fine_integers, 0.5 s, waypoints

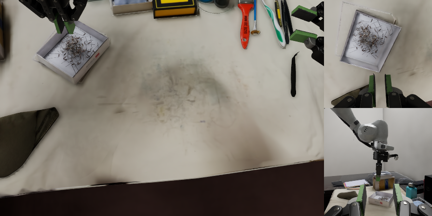R 410 -260 247, 16 95 27, 99 -17 0, 44. L 470 176 144, -9 -10 -99, -17 -98 12, 17. Camera -10 -3 841, 39 -2 -92, 0 -100 2
40954,-26039,24662,-11053,-9376,-14663,4445,47022,17630,14448,30162,-2671,-1251,1676

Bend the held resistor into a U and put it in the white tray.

40959,-26055,24675,-11033,-9361,-14682,4426,46379,17850,14933,30248,-2607,-1222,1677
